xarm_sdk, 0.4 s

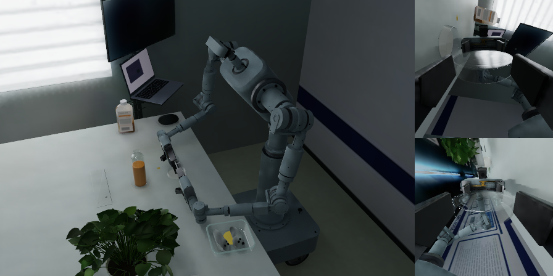R 533 -44 108, 1 100 -1, -23 -1 -97, 78. L 529 53 109, 0 -100 0, 23 0 97, 75. Base. Head 0 60. Camera 918 1518 1373, -28 -78 -56, -94 34 0
right.set_servo_cartesian([532.8, -43.6, 108.1, -90.6, 13.2, -0.7])
right.set_gripper_position(756)
left.set_servo_cartesian([529.4, 53.2, 108.7, 90.1, 13.0, -0.2])
left.set_gripper_position(725)
base.move(0.0, 0.0, 0.0)
head.move(0.0, 59.9)

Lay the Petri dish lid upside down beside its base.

right.set_servo_cartesian([543.6, -24.1, 105.8, -91.0, 28.3, -1.5])
right.set_gripper_position(738)
left.set_servo_cartesian([540.8, 72.9, 107.5, 90.7, 28.1, 0.9])
left.set_gripper_position(708)
base.move(0.1, 0.0, 0.0)
